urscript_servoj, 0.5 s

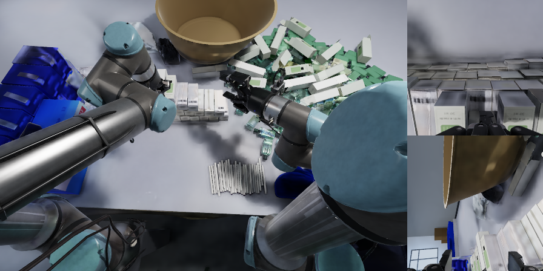R joints 76 -76 144 -217 -31 -117, 497 -48 236, 63 73 -27, -18 -20 -96, 68. L joints 60 -89 119 -134 -82 -30, 520 195 162, 26 1 -97, -2 100 0, 0. Camera 76 1 750, 42 3 -91, 3 -100 -2
servoj([1.3321, -1.3187, 2.5054, -3.7956, -0.5406, -2.0350]) # right
rq_move(58) # right
servoj([1.0486, -1.5463, 2.0844, -2.3335, -1.4376, -0.5275]) # left
rq_move(255) # left

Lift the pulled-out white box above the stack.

rq_move(56) # right
servoj([1.1388, -1.4166, 1.7164, -2.1082, -1.4579, -0.4383]) # left
rq_move(132) # left
